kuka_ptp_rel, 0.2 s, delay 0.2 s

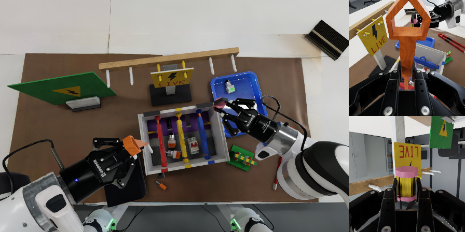R joints -6 -17 18 -134 107 133 63, 564 -144 358, 55 81 -19, -82 57 3, 30. L joints -78 -48 36 -140 18 155 9, 437 108 440, 47 -69 -55, -82 -57 1, 20. Camera 454 18 866, 15 -2 -99, 0 -100 2

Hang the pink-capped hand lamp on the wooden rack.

R: PTP_REL {A1 0.23, A2 2.22, A3 -0.22, A4 2.29, A5 -0.63, A6 0.53, A7 -0.05}
R: GRIP(0.0)
L: PTP_REL {A1 1.24, A2 -3.22, A3 1.03, A4 -0.28, A5 0.04, A6 -2.74, A7 2.39}
L: GRIP(0.3)
